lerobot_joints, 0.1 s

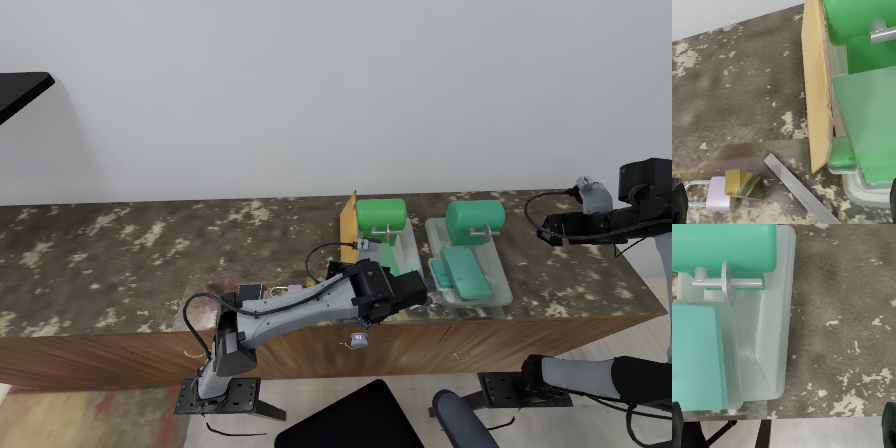R joints -14 76 99 -83 -5 -13, 275 -451 317, 50 -3 -87, -1 -100 3, 98. L joints -75 120 121 -87 -54 -64, 240 40 242, 79 17 -59, 0 -96 -28, 97. Camera -91 69 838, 62 1 -79, -2 -100 -3
{"right_j1.pos": -13.7, "right_j2.pos": 76.4, "right_j3.pos": 98.7, "right_j4.pos": -82.9, "right_j5.pos": -5.0, "right_j6.pos": -12.5, "right_grip.pos": 100, "left_j1.pos": -74.5, "left_j2.pos": 120.0, "left_j3.pos": 121.2, "left_j4.pos": -86.6, "left_j5.pos": -53.9, "left_j6.pos": -64.4, "left_grip.pos": 99}

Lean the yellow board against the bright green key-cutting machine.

{"right_j1.pos": -13.7, "right_j2.pos": 76.4, "right_j3.pos": 98.7, "right_j4.pos": -82.9, "right_j5.pos": -5.0, "right_j6.pos": -12.5, "right_grip.pos": 100, "left_j1.pos": -74.5, "left_j2.pos": 119.4, "left_j3.pos": 120.7, "left_j4.pos": -86.6, "left_j5.pos": -53.1, "left_j6.pos": -64.3, "left_grip.pos": 100}
